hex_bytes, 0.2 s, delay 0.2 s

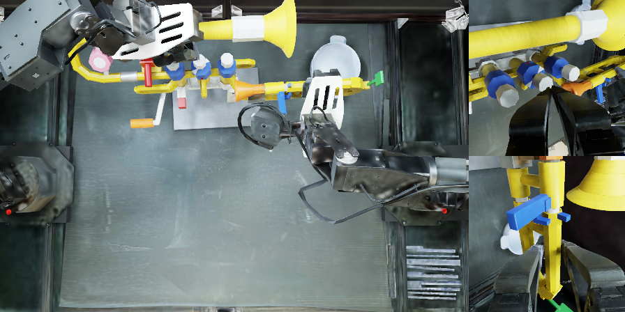R 151 598 172, -4 71 71, -3 -71 71, 18. L -59 549 212, 51 85 13, 86 -52 3, 0. Camera 857, 2 100 8, 100 -2 0

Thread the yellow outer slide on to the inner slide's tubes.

800800800800800800FFF80180B7FE800800800FFF
